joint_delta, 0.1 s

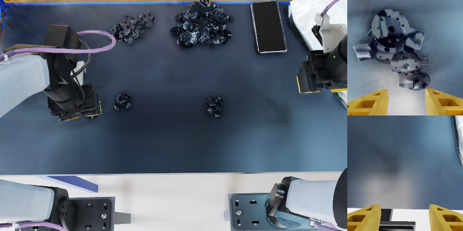R joints -18 84 68 -74 0 -18, 232 -304 144, 0 0 -100, 1 -100 0, 45. L joints -7 90 45 -46 0 -16, 235 201 28, 0 -1 -100, 16 -99 1, 31. Camera -12 -23 701, 33 2 -95, -2 -100 -3

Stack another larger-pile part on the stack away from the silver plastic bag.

R500500500500500500501 L499512501501496511499
